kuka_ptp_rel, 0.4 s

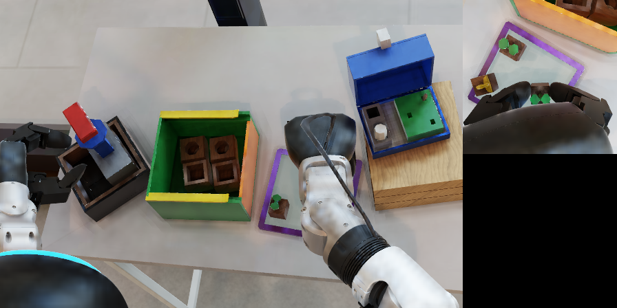R joints -42 -29 58 16 -25 36 7, 345 -69 29, -11 24 -96, 93 38 -1, 21, tips -20 74 128, -21 101 123, -51 43 53. L joints -12 19 11 -1 22 42 -4, 336 242 94, 55 -61 -57, 78 63 7, 36, tips 20 57 127, 17 96 125, 47 33 51. Camera 1 -199 854, 40 25 -88, 12 -97 -23

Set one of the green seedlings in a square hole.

R: PTP_REL {A1 -9.46, A2 5.81, A3 3.63, A4 -10.12, A5 -3.67, A6 21.25, A7 12.70}
R: GRIP(17.6)
L: GRIP(40.9)
